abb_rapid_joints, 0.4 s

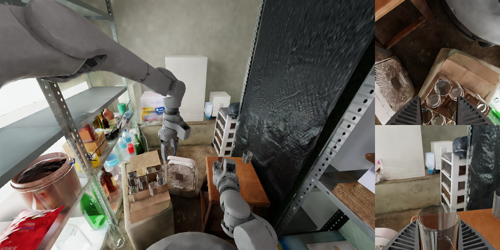R joints -72 -3 -20 -127 9 -33 -32, 556 -153 87, 93 -13 -35, -15 -99 -4, 54. L joints -69 9 144 -73 -44 -1 -65, 549 114 144, -4 10 -99, -78 61 9, 51. Base. Camera 37 25 621, 86 0 -50, 0 -100 0
T_ROB_R: MoveAbsJ [-72.0,-3.2,-19.5,-127.4,8.7,-32.5,-31.7], vmax, fine, tool0;
T_ROB_R: g_MoveTo 54.0;
T_ROB_L: MoveAbsJ [-68.9,9.3,144.2,-73.3,-44.3,-0.7,-65.1], vmax, fine, tool0;
T_ROB_L: g_MoveTo 50.8;
Set_base [0.0,0.0,0.0];

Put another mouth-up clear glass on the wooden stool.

T_ROB_R: MoveAbsJ [-60.6,9.4,-16.5,-108.7,3.3,-25.6,-47.9], vmax, fine, tool0;
T_ROB_R: g_MoveTo 42.5;
T_ROB_L: MoveAbsJ [-64.7,18.3,150.1,-75.1,-42.0,-0.5,-55.7], vmax, fine, tool0;
T_ROB_L: g_MoveTo 52.3;
